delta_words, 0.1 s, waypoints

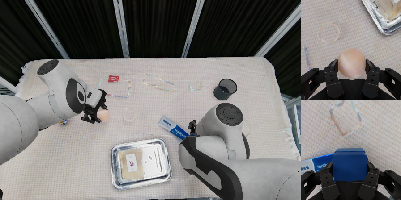R 207 763 156, 0 100 0, 53 0 -85, 57. L -210 750 268, 25 96 -10, -35 -1 -94, 51. Camera 857, 1 91 41, 100 -1 0

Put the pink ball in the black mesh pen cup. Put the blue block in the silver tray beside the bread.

R left 45 up 3 near 18 cw 7 close 14 L left 22 up 16 near 23 tipnear 3 tipright 8 open 1
